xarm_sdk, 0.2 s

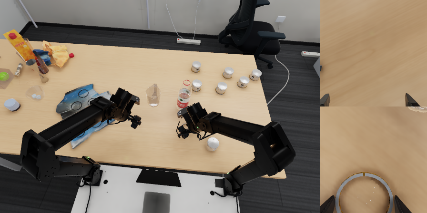R 263 -116 17, 34 25 -91, 58 -81 0, 57. L 263 167 93, 37 -20 -91, -46 -89 1, 72. Camera -158 1 867, 54 3 -84, 6 -100 1
right.set_servo_cartesian([262.6, -115.9, 16.6, -179.9, -24.8, 35.8])
right.set_gripper_position(548)
left.set_servo_cartesian([262.7, 167.1, 92.6, 179.6, -25.0, -27.3])
left.set_gripper_position(698)

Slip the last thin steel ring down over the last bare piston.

right.set_servo_cartesian([262.4, -116.0, 21.6, -179.9, -24.8, 35.7])
right.set_gripper_position(438)
left.set_servo_cartesian([262.4, 166.8, 92.4, 179.6, -25.1, -27.2])
left.set_gripper_position(701)
